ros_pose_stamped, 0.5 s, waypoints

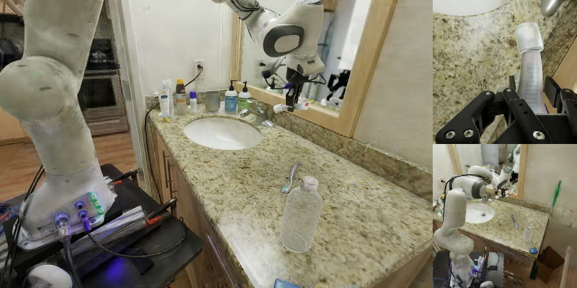R 689 -250 155, 35 13 -93, 92 14 37, 42. Camera -97 -567 382, 67 60 -45, 67 -74 1
pose: {position: {x: 0.6889, y: -0.2502, z: 0.1546}, orientation: {x: 0.634, y: 0.750, z: 0.164, w: 0.094}}
gripper: {position: 0.0417}

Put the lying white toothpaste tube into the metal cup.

pose: {position: {x: 0.7939, y: -0.0145, z: 0.2338}, orientation: {x: 0.239, y: 0.932, z: 0.108, w: 0.249}}
gripper: {position: 0.0014}
